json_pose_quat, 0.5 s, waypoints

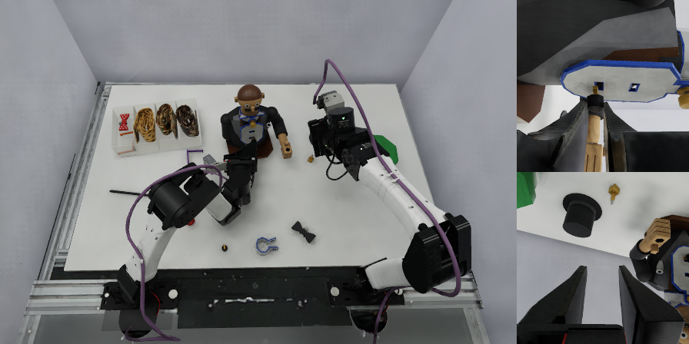R 381 -200 188, 79 10 -60, -25 95 -17, 37. L 430 5 92, 100 1 0, 0 2 100, 15. Camera -170 17 962, 50 -3 -87, -2 -100 3
{"right": {"position": [0.381, -0.200, 0.188], "rotation": [0.445, -0.149, 0.883, -0.020], "gripper": 0.037}, "left": {"position": [0.430, 0.005, 0.092], "rotation": [0.501, 0.492, 0.507, 0.500], "gripper": 0.015}}

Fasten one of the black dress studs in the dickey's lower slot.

{"right": {"rotation": [0.443, -0.150, 0.884, -0.022]}, "left": {"position": [0.429, 0.009, 0.095], "rotation": [0.503, 0.491, 0.505, 0.502], "gripper": 0.000}}
